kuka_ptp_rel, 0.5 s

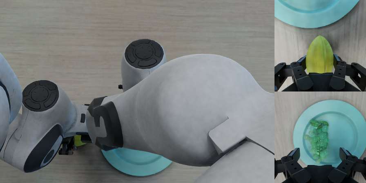R joints 47 27 -13 -136 21 162 62, 423 -3 100, 0 0 -100, -100 3 0, 85. L joints -8 31 3 -154 20 185 21, 365 189 38, 1 0 -100, -100 2 -1, 52. Camera 150 1 930, 37 1 -93, 2 -100 0

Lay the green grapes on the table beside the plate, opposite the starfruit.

R: PTP_REL {A1 -3.12, A2 8.79, A3 4.60, A4 4.09, A5 2.01, A6 5.29, A7 -2.53}
R: GRIP(80.0)
L: PTP_REL {A1 3.41, A2 -5.46, A3 -3.15, A4 -1.68, A5 0.02, A6 -4.57, A7 0.61}
L: GRIP(82.0)
